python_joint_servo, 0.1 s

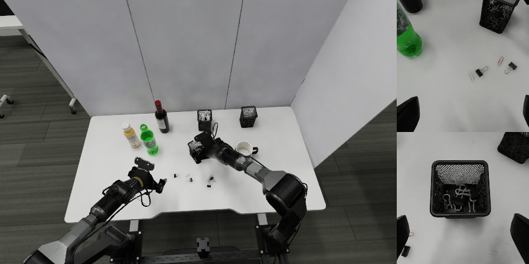R joints 41 103 -68 -13 27 16, 363 -35 148, 50 31 -81, 52 -85 -1, 99. L joints -31 57 -32 6 31 -7, 231 180 182, 53 -27 -80, -47 -88 -1, 99. Camera -95 -14 1040, 53 0 -85, -3 -100 -2
right.servo_j([0.708, 1.794, -1.181, -0.219, 0.470, 0.287])
right.gripper.move(0.099)
left.servo_j([-0.548, 1.003, -0.561, 0.110, 0.539, -0.129])
left.gripper.move(0.099)

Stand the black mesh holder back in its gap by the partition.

right.servo_j([0.710, 1.796, -1.190, -0.232, 0.452, 0.294])
left.servo_j([-0.533, 1.002, -0.547, 0.090, 0.508, -0.108])
